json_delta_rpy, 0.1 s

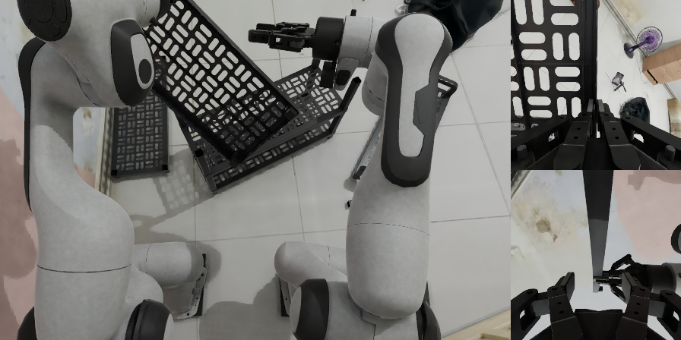R 418 -47 703, 21 97 -11, -80 23 56, 55. L 479 109 740, 77 -24 -60, 33 -65 68, 4. Camera -50 -39 1190, 35 0 -94, 1 -100 1

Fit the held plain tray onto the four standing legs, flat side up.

{"right": {"position": {"x": 0.5, "y": 3.5, "z": -0.1}, "grip": 0.65}, "left": {"grip": 0.00}}
